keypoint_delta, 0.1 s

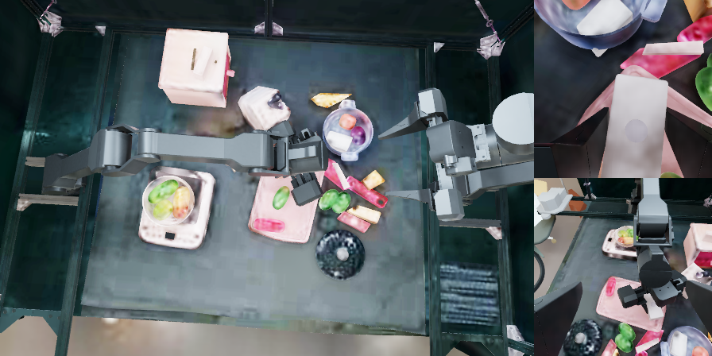R 191 561 133, -82 56 -6, -6 1 100, 86. L 92 862 205, 44 88 18, 38 0 -92, 39. Camera 925, 0 98 19, 100 0 0

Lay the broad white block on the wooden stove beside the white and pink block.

R500500500500499496500499505 L499494499498499507502499495
